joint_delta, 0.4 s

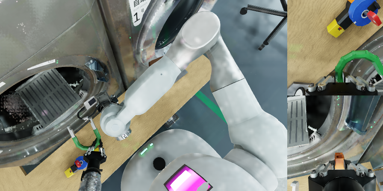R joints 36 72 -80 110 151 20 77, 498 -1 412, 55 -8 -83, -16 -99 -1, 24. L joints -14 -9 88 -137 123 -23 23, 375 145 365, 62 -39 -69, 71 65 27, 18. Camera 203 13 1180, 23 -20 -95, -66 -75 0

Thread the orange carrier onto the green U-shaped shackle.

R502500499500502501499484 L688289458542502549796484
